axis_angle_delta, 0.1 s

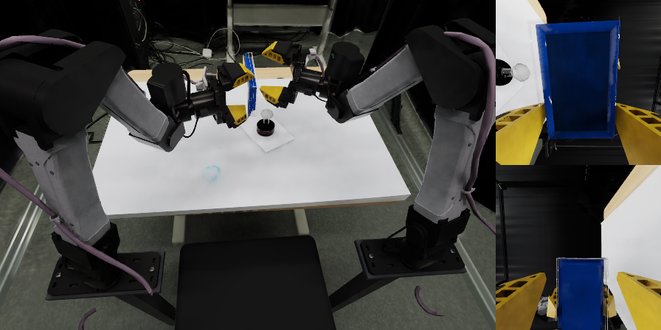R 418 -36 182, 40 92 0, 0 0 -100, 94. L 341 14 180, 31 -95 0, 0 0 100, 86. Camera -158 59 579, 59 -6 -80, -7 -100 3

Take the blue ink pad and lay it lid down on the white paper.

right position: 0.1 0.0 0.2; rotation: 0.39 -0.89 0.24 0.4
left position: 0.0 0.0 0.0; gripper: 7.4
